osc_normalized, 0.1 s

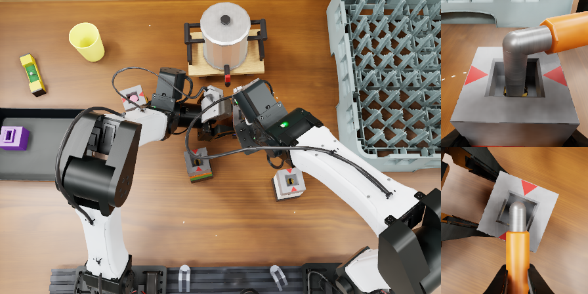R 322 -48 119, 39 13 -91, 38 -93 3, 15. L 368 -11 60, 3 -94 -35, -100 -3 -1, 52. Camera 33 24 898, 30 0 -95, -1 -100 -1

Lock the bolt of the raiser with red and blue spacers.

[0.004, 0.030, 0.000, -0.003, 0.001, -0.154, 1.00, 0.000, 0.000, 0.000, 0.000, 0.000, 0.000, 0.09]
